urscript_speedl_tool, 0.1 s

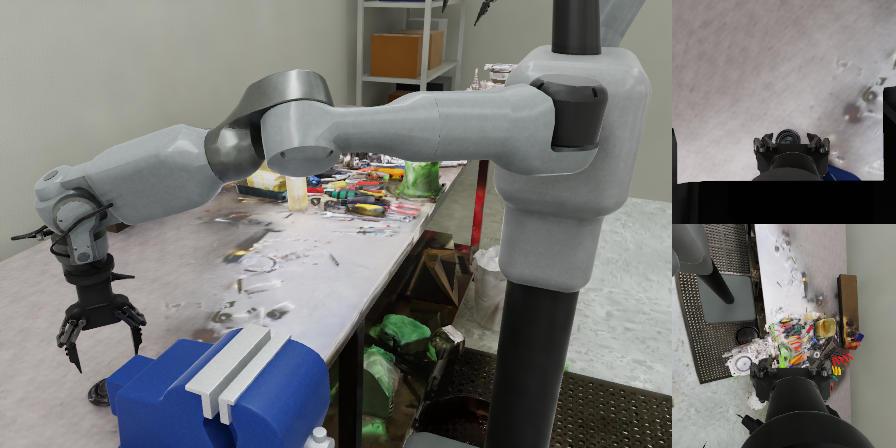R 306 85 1476, -29 95 15, -83 -32 44, 88. L -371 573 748, -3 100 6, 88 0 47, 85. Camera 611, 0 40 92, 100 0 0

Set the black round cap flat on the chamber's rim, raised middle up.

speedl(in_tool([0.000, 0.000, 0.000, 0.00, 0.00, 0.00]), a=5) # right
rq_move(0) # right
speedl(in_tool([-0.018, 0.005, 0.001, -0.07, -0.03, -0.06]), a=5) # left
rq_move(13) # left
